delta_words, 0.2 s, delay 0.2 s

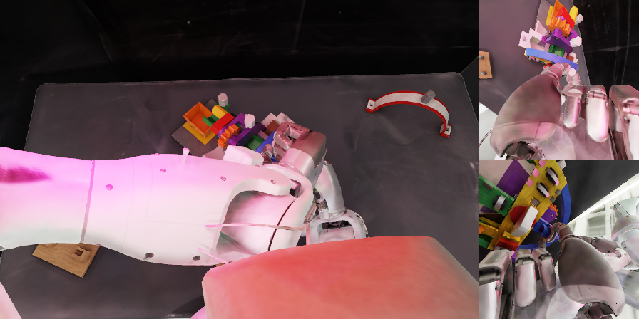R 70 625 247, -89 1 46, -46 16 -88, 36, tips -49 -71 200, -47 -117 200, -25 -78 97, -5 -81 91, 14 -87 81. L 64 549 244, -32 61 73, 89 -8 45, 13, tips -43 83 193, -43 106 193, -27 76 99, -5 79 94, 13 84 84. Camera 803, 0 93 37, 100 0 0

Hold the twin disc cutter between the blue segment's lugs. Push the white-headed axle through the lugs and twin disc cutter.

R right 0 open 1i500501500m500500500 L down 6 tipaway 0 close 13t500500500i500500500m500500500
